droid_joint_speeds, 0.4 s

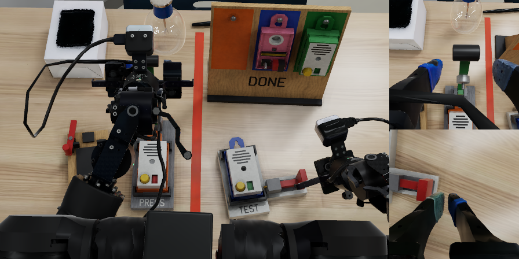R joints 16 71 -57 97 65 -9 -29, 253 -243 87, 40 13 -91, 34 -94 1, 3. L joints -19 -5 24 100 -1 25 64, 395 86 217, 78 1 -62, 2 -100 1, 56. Camera -99 -8 1012, 42 1 -91, 2 -100 0

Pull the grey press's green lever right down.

[0.00, 0.00, 0.00, 0.00, 0.00, 0.00, 0.00, 0.97, -0.05, 0.01, -0.01, -0.23, -0.09, -0.02, -0.20, 0.38]
